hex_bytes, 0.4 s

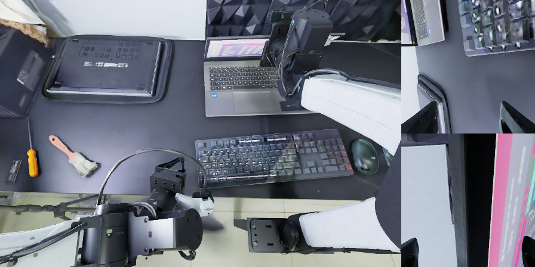R 192 368 451, -1 28 96, 1 96 -28, 85. L -53 469 98, 26 59 76, -8 80 -59, 53. Camera 571, 0 92 39, 100 0 0

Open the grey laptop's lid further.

7FC72EA417AC7F580123399E9797B47FA7DD8067D0
